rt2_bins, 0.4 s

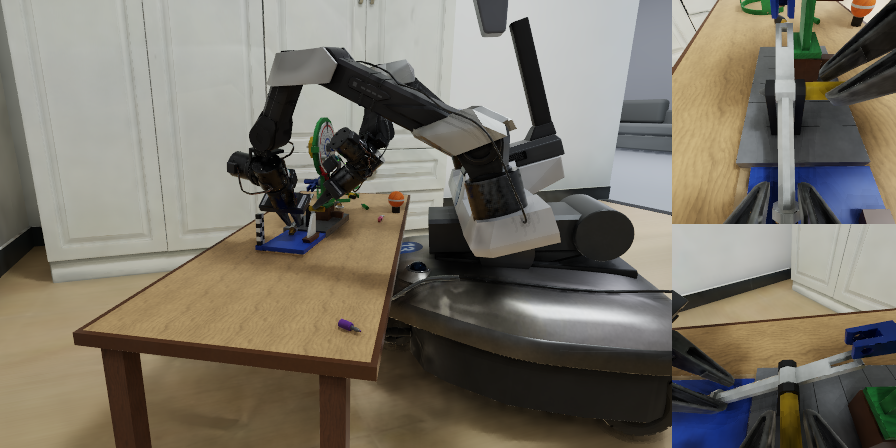R 346 28 377, 74 -8 -67, -10 -100 1, 20. L 392 90 345, -7 -61 -79, -99 10 0, 21. Camera 76 1048 600, 21 -95 -25, -98 -21 0

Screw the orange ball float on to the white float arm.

0 121 129 137 128 128 128 200 130 150 153 128 128 128 199
